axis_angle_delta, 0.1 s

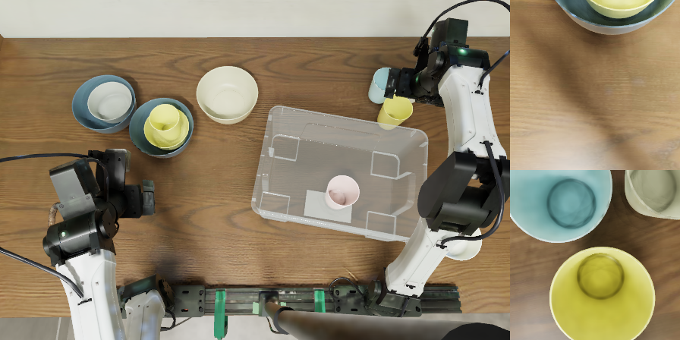R 481 -343 151, 33 -6 -94, -18 -98 0, 92. L 230 300 188, 56 0 -83, 0 -100 0, 93. Camera 25 40 904, 32 -1 -95, 0 -100 1

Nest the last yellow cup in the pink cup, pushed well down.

right position: -0.3 0.1 -3.3; rotation: 0.24 0.97 -0.03 0.6; gripper: 9.3
left position: 0.0 0.0 0.0; gripper: 9.3
